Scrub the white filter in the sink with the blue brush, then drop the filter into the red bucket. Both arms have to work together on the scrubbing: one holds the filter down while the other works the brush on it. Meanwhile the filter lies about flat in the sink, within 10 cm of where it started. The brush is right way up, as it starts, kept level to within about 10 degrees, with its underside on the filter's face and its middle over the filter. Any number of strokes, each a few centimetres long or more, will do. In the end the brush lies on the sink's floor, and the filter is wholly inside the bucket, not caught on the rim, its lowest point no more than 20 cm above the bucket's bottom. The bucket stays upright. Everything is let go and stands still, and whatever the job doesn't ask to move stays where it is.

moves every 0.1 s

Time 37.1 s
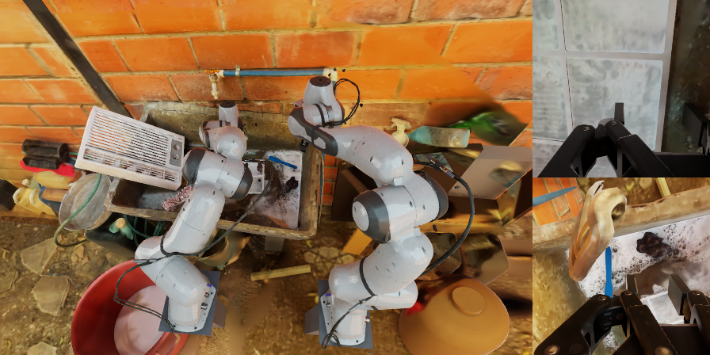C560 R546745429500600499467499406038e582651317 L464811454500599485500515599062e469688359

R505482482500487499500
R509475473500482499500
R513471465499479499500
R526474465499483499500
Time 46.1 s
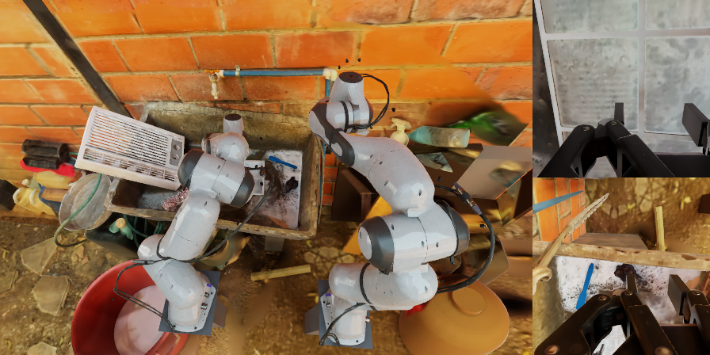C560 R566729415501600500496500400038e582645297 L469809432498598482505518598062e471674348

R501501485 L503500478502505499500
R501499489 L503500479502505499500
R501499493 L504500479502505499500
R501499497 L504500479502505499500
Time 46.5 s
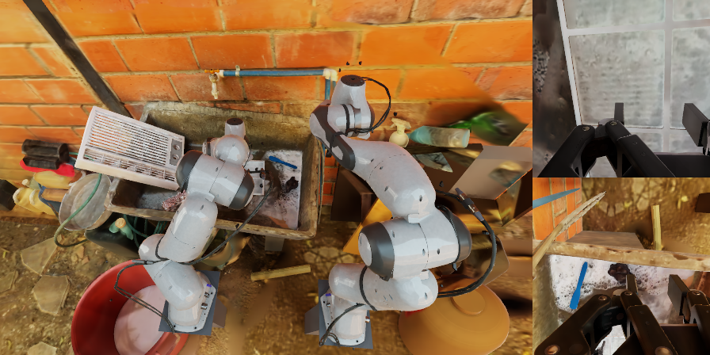C560 R566729412500600499497499400038e581645294 L471809426497598481508519598062e471671344

L504500479503505499500
R501501502 L504501479503505499500
R501501503 L504501479503504498500
R500501503 L504500479502504498500
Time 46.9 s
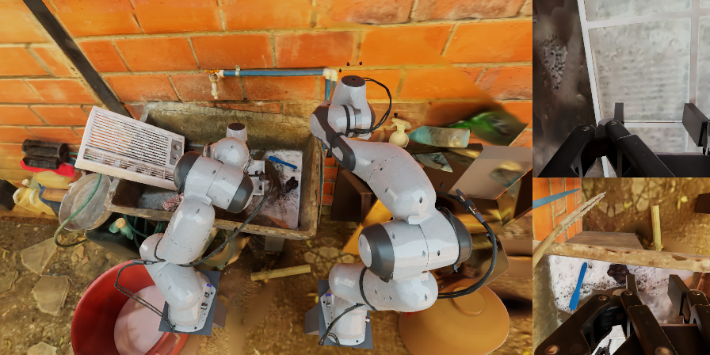C560 R566729411500600499497499400038e581645294 L472809421497598482511518598062e470669341

R500501503 L504500479502504499500
R499501502 L504501479502505499500
R499501502 L502501479502504499500
R499501502 L500502478502503499500
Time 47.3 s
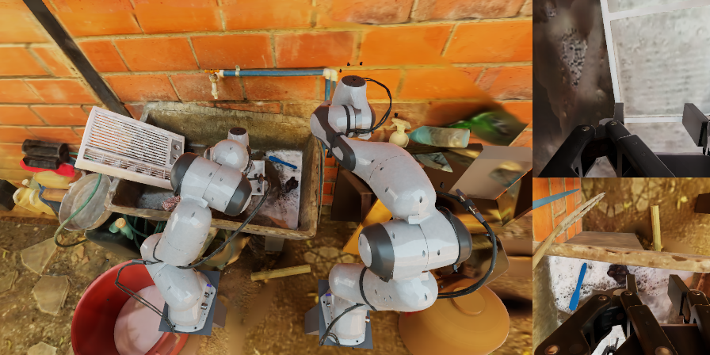C560 R566729411500600499497499400038e581645294 L474809414496598482514519597062e469666338

R499500502 L498500479502502499500
R499499502 L496498481
R499498502 L496497484
R499498502 L497497490
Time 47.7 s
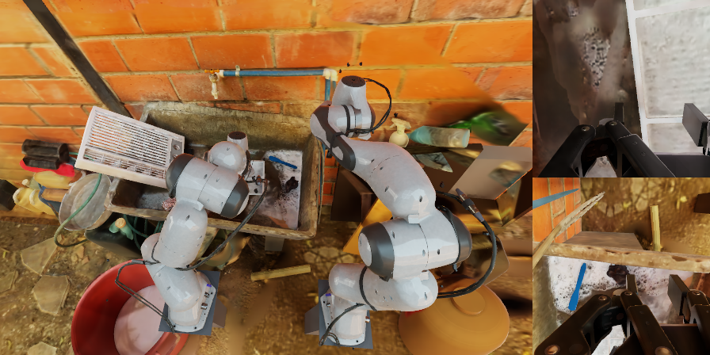C560 R566730412500600499497499400038e581645294 L474809408496598481516519597062e468663336

R499498502 L498495494503500499500
R499499502 L498494496503500499500
L498493496503500499500
L497492495503499500500
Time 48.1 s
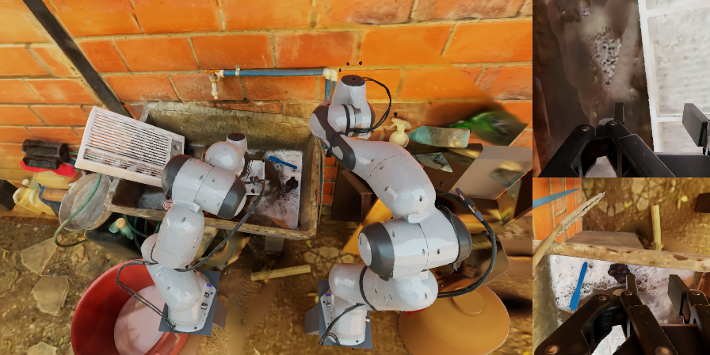C560 R566729412500600499497499400038e581645294 L473808406497598481516520597062e466661334

L497493496504499500500
L497494499504499500500
L498496501503499500500
L497497502503499500500
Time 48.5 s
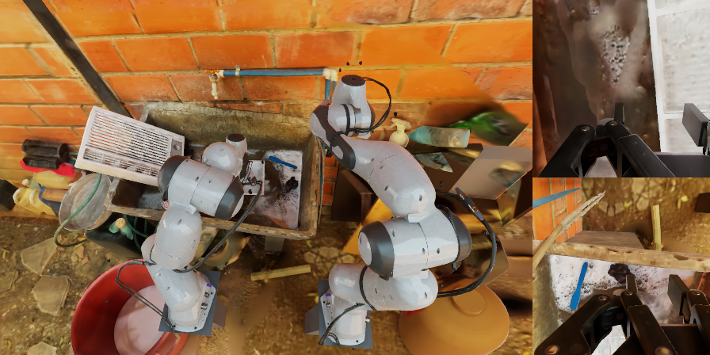C560 R566729412500600499497499400038e581645295 L474807404497598481516519597062e465660332

L497498504503500500500
L497499504503500500500
L498499503
L499499502
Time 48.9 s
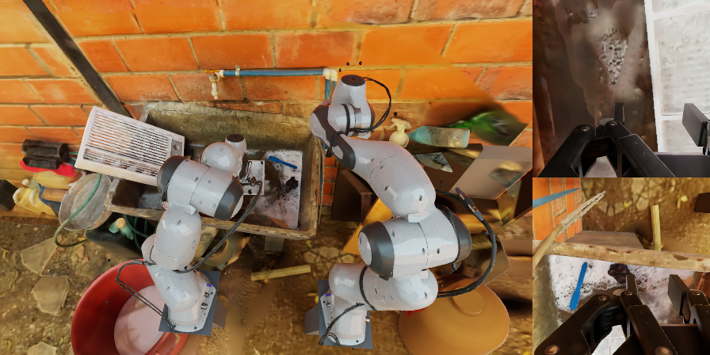C560 R566729412500600499497499400038e581645295 L473807405497598483516517597062e464659332

hold
hold
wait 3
L497494513
L495487527
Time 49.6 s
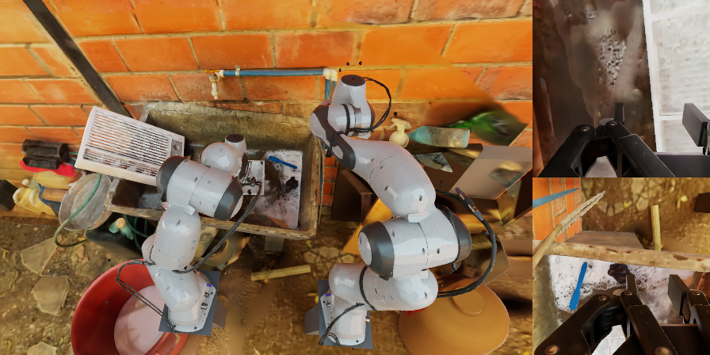C560 R566729412500600499497499400038e581645295 L472806406497599484516516597062e464659332

L493481539500499500500
L494484534
L493490538498498500500
L492497542497497500500
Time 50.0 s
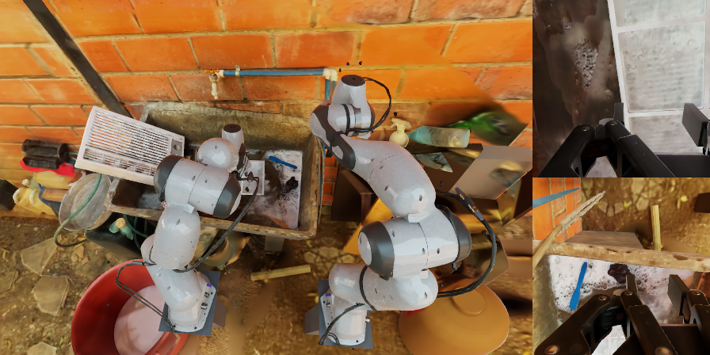C560 R566729412500600499497499400038e581645295 L471800416498599487514513598062e463660334

L491502548497496501500
L493507540496497501500
L496510542496496501500
L498512544496496500500
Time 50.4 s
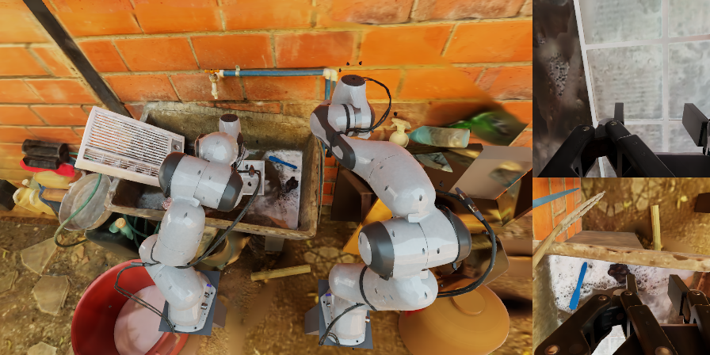C560 R566729412500600499497499400038e581645295 L467798427497599487510513599062e464663339

L499511550496495499500
L500511541496495499500
L500512543496495499500
L501512544497494498500
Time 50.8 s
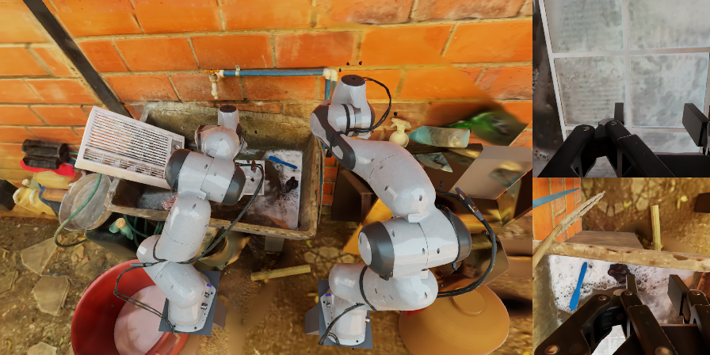C560 R566729412500600499497499400038e581645295 L464798437497599487507513599062e465669345

L501512546497494498500
L502512540497494498500
L503520530496496498500
L505527521496497497500
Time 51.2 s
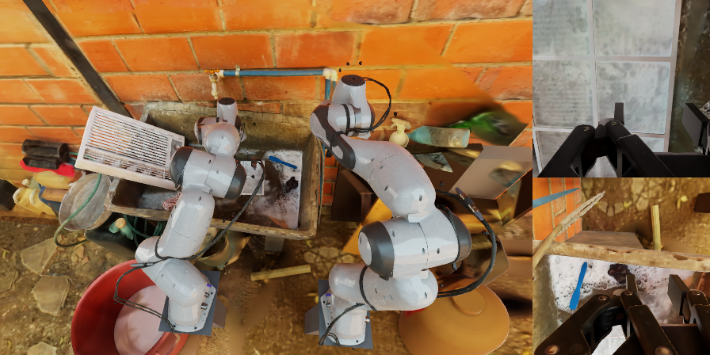C560 R566729412500600499497499400038e581645295 L462799449497599488502512599062e465675352

L507530514496497497500
L507529511496497497500
L507523509496498497500
L507520507497498497500
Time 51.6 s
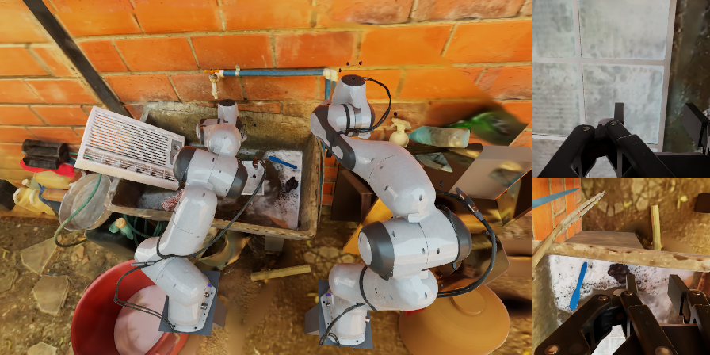C560 R566729412500600499497499400038e581645295 L462804451497599487501513599062e465680356

L507519505497498497500
L507518504497498497500
L507518504497499497500
L507519504497499496500
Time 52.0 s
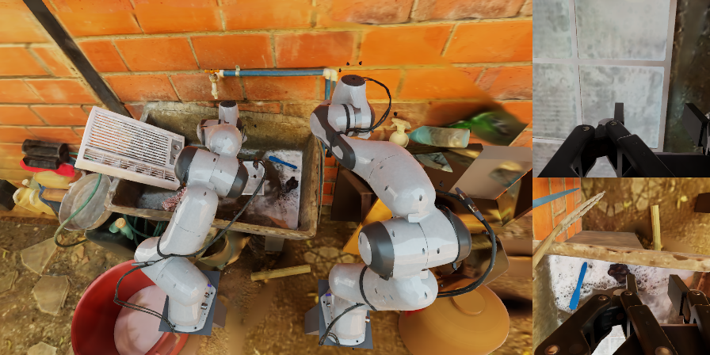C560 R566729412500600499497499400038e581645295 L462806451496599486501514599062e466681357

L507518504498499496500
L507518504498498496500
L506516505498499496500
L506514506498499496500
